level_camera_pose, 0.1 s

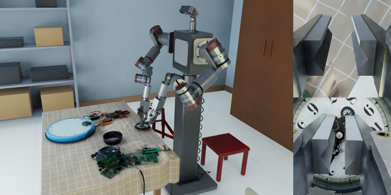R -36 882 1817, -15 99 -7, -44 0 90, 8. L 38 769 1634, -26 94 20, 65 1 76, 17. Camera 916, 0 34 94, 100 0 0
R491721704485599493456500590008 L509692659474594520565501576017

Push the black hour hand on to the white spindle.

R491720704485599493456500590006 L509692659474594520565501576018
